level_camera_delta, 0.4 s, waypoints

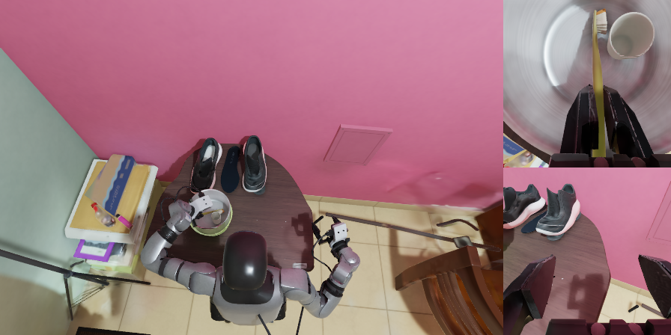R 300 1015 335, -34 28 90, 94 4 34, 80. L -181 1077 380, 31 93 22, 47 5 -88, 8. Camera 1205, 2 87 49, 100 -2 0

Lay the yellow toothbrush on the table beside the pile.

R500500500 L500500500500500500492
